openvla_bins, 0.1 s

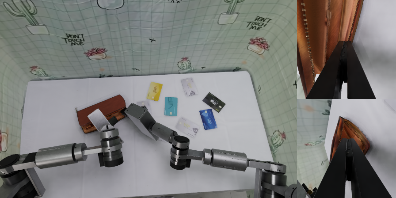R -94 52 835, -66 -27 71, 44 63 64, 0. L -183 110 833, -26 6 96, 58 81 11, 0. Camera 832, 0 -39 -92

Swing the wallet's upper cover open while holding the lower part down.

128 128 128 128 128 128 0 128 128 128 128 128 128 0
